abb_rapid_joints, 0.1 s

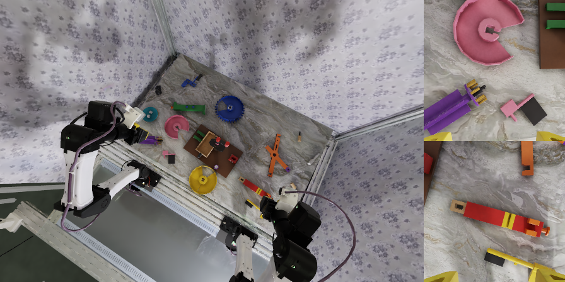R joints -1 66 91 -91 -7 -11, 209 -286 296, 42 11 -90, 19 -98 -3, 40. L joints 13 61 87 -91 13 16, 192 313 291, 46 -12 -88, -9 -99 9, 43. Camera 168 -44 942, 20 11 -97, 50 -87 0
T_ROB_R: MoveAbsJ [-1.1,65.7,91.5,-90.6,-7.0,-10.7], vmax, fine, tool0;
T_ROB_R: g_MoveTo 39.9;
T_ROB_L: MoveAbsJ [12.6,61.5,87.1,-90.6,13.4,15.8], vmax, fine, tool0;
T_ROB_L: g_MoveTo 42.7;

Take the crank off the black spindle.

T_ROB_R: MoveAbsJ [5.0,67.3,89.4,-83.2,-11.9,-15.4], vmax, fine, tool0;
T_ROB_R: g_MoveTo 40.0;
T_ROB_L: MoveAbsJ [9.5,60.4,81.2,-81.1,23.2,21.0], vmax, fine, tool0;
T_ROB_L: g_MoveTo 41.7;
